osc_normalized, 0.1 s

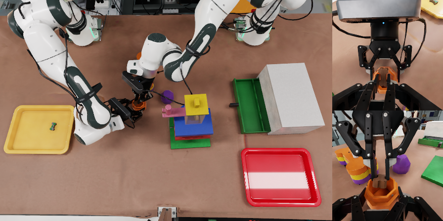R 465 -147 46, -64 62 -45, 69 72 0, 71. L 464 -144 101, 36 -34 -87, -70 -72 -1, 21. Camera 874 25 1039, -35 -3 -93, -1 100 -2

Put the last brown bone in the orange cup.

[0.000, 0.000, 0.000, 0.000, 0.000, 0.000, 0.29, -0.004, 0.003, -0.019, 0.000, 0.000, 0.000, 0.76]
